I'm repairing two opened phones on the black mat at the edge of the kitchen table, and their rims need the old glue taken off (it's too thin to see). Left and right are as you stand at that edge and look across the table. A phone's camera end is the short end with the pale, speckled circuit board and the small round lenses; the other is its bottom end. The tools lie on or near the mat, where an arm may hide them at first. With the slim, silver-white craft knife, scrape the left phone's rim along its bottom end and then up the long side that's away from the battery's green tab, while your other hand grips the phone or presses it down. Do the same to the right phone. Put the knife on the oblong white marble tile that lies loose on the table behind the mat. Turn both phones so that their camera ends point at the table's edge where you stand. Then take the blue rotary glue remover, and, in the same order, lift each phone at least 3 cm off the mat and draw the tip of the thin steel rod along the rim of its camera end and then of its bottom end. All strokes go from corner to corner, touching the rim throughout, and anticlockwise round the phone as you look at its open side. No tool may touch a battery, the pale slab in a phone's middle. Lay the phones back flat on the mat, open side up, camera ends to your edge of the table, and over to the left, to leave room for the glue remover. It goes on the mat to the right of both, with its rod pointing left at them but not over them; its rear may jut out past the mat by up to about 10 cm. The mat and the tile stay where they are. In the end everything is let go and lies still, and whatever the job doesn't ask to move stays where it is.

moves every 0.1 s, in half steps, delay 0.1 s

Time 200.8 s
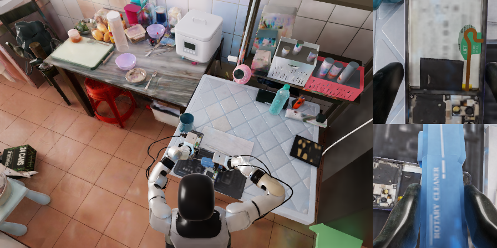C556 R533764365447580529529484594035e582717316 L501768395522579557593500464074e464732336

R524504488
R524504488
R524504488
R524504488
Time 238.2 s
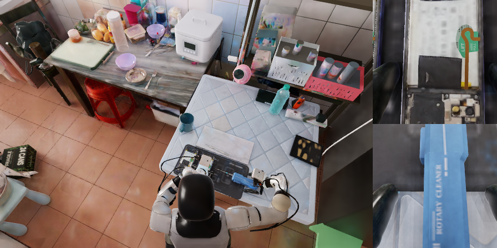C556 R574777347434572521536507593081e585726302 L517781368518584552594501465082e472750324

R494440506502502508500 L502436510516500494500
R492436506508502520500 L502436510524500490500
R494434506512502530500 L500440510528498488500
R496434508516502536500 L500442510532498486500
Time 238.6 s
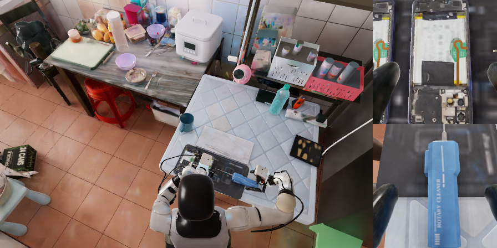C556 R573767348428565522536508593081e586721300 L518772368523577559593500463082e472750324

R502434508518504536500 L498444510534496486500
R502458506514504524500 L498460508524496492500
R502478504508502512500 L498478506512498496500
R500492504504502504500 L498490506
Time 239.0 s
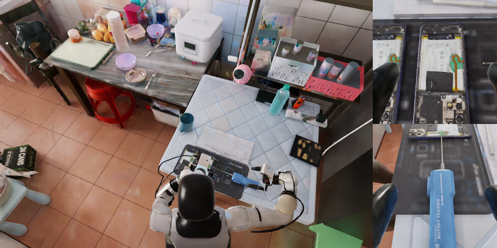C556 R573760348419552527536507593081e586722299 L518766369526568568593501464082e470751323

R500494502 L498492506
R502496502 L498492506
R502494502 L498492506
R502496502 L498494506
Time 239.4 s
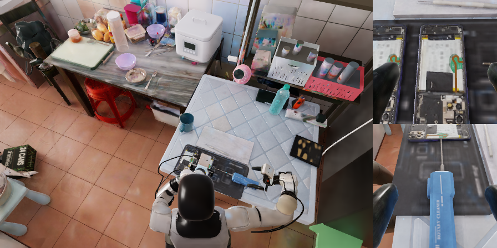C556 R573759349419552528537507593081e586722299 L518766369526568569593501464082e470751323

L498494504
L498496502
hold
hold
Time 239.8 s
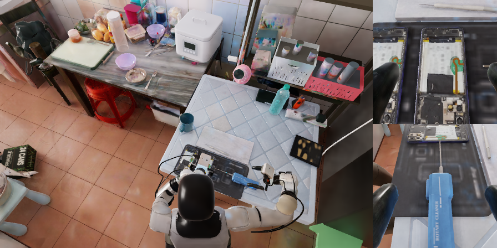C556 R573759349419551529537506593081e586722299 L518765370526567570593501465082e470751323

hold
hold
hold
hold
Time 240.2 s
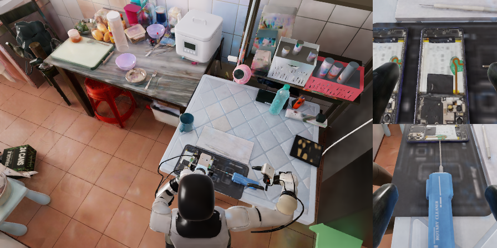C556 R573759349419551529537506593081e586722299 L518765370526567570594501465082e470751323

hold
hold
hold
hold
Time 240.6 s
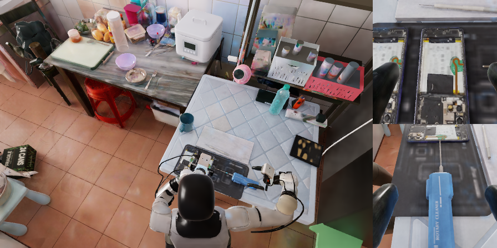C556 R573759349419551529537506593081e586722299 L518765370526567570594501465082e470751323

hold
hold
hold
hold
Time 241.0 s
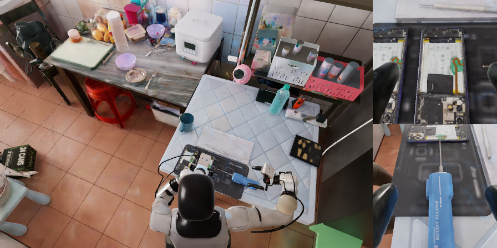C556 R573759349419551529537506593081e586722299 L518765370526567570594501465082e470751323

done
